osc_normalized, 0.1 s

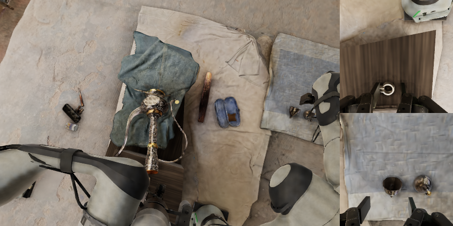R 636 -770 137, 0 0 -100, 0 -100 0, 65. L 99 -212 340, 0 0 -100, -100 0 0, 38. Camera 277 -207 1045, 16 5 -99, 27 -96 0

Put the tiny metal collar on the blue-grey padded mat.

[0.000, 0.000, 0.000, 0.000, 0.000, 0.000, -0.49, 0.000, -0.003, 0.076, 0.000, 0.000, 0.000, 0.15]
